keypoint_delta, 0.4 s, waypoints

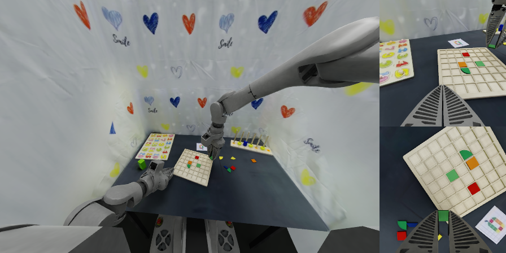R 140 533 469, -1 100 0, -59 0 81, 22. L -105 556 391, 35 58 74, 90 1 -43, 0. Base. Camera 582, 0 54 84, 100 0 0

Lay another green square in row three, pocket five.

R451499498476500498523499505 L500500501501500500501500500 B500500500
